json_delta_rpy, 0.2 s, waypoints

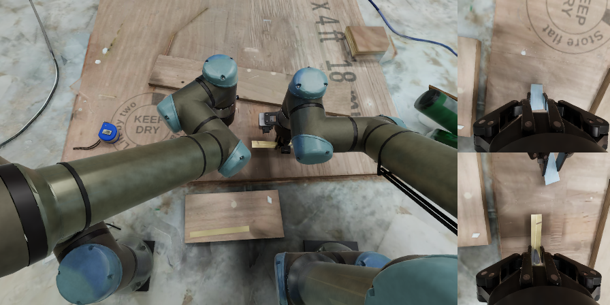R 382 -155 48, 0 0 -100, 100 1 0, 22. L 411 36 49, 0 0 -100, 98 22 0, 30. Camera 73 12 750, 36 0 -93, 2 -100 1

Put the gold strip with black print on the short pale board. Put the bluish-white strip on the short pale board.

{"right": {"position": {"x": -56.4, "y": 24.1, "z": 0.9}, "rotation": {"roll": 0.0, "pitch": -0.2, "yaw": 0.9}, "grip": 0.00}, "left": {"position": {"x": -62.0, "y": 18.1, "z": -0.2}, "grip": 0.00}}
